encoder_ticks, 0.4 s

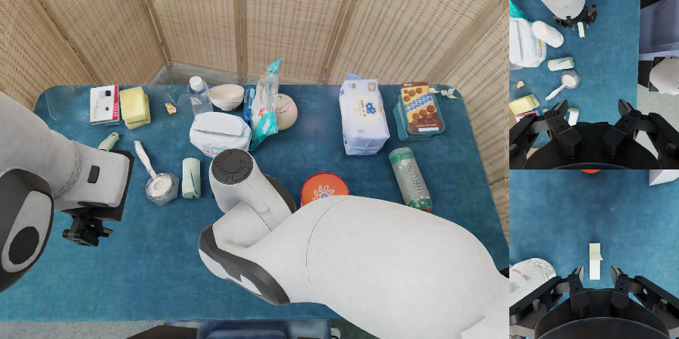R joints 16 17 19 -138 -11 153 81, 397 44 51, -2 -1 -100, -99 -14 2, 48. L joints 1 -42 0 -153 1 113 45, 337 255 314, 4 1 -100, -100 0 -4, 85. Camera 220 1 830, 37 2 -93, 7 -100 1
2234,2244,2264,483,1919,3784,2972,48,2054,1574,2048,310,2055,3335,2565,85

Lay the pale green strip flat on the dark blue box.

2257,2292,2237,494,1882,3831,3006,48,2054,1574,2048,310,2055,3335,2565,85
